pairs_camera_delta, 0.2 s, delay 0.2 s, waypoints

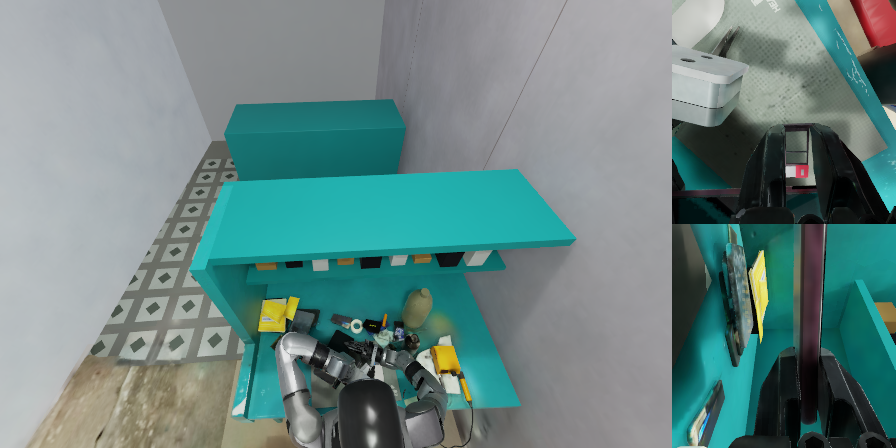R 37 439 988, -95 -23 22, -1 -67 -74, 9. L 45 523 902, 12 71 70, -56 63 -54, 15. Camera 1131, -1 -67 -74

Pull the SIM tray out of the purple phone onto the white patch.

R: position x=+5 y=+0 z=+4 rotation rx=-0.3 ry=+1.0 rz=-0.4 grip=-9 | L: position x=-1 y=-13 z=-20 rotation rx=-1.0 ry=-0.6 rz=+0.3 grip=-15
